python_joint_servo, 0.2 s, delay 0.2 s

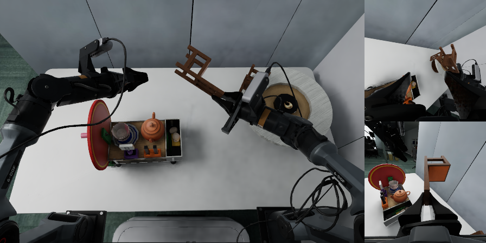R joints 12 81 -40 -71 -44 40, 330 -97 282, 57 79 -21, 82 -55 18, 9. L joints -6 77 -66 -51 47 17, 350 131 333, 52 -65 -55, -22 -73 65, 79. Camera 2 12 837, 41 -2 -91, -1 -100 1
right.servo_j([0.203, 1.409, -0.690, -1.232, -0.767, 0.690])
right.gripper.move(0.009)
left.servo_j([-0.101, 1.350, -1.151, -0.895, 0.826, 0.294])
left.gripper.move(0.079)

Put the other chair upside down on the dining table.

right.servo_j([0.126, 1.409, -0.378, -0.840, -0.997, 0.505])
right.gripper.move(0.000)
left.servo_j([-0.278, 1.712, -1.356, -1.359, 0.888, 0.481])
left.gripper.move(0.080)
